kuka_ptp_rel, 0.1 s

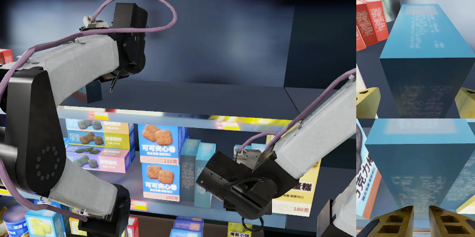R joints 74 73 19 -11 56 60, 187 -54 66, 86 -1 -51, 0 -100 2, 15. L joints -6 48 53 -34 -56 -24, 240 324 330, 57 78 -27, 80 -59 -1, 72. Camera -401 4 487, 91 15 -38, 16 -99 0

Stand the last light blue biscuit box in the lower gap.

R: PTP_REL {A1 -0.78, A2 0.16, A3 -0.28, A4 0.76, A5 -0.32, A6 -0.67}
R: GRIP(13.8)
L: PTP_REL {A1 -0.03, A2 -0.42, A3 -0.34, A4 0.55, A5 0.08, A6 0.40}
L: GRIP(31.0)
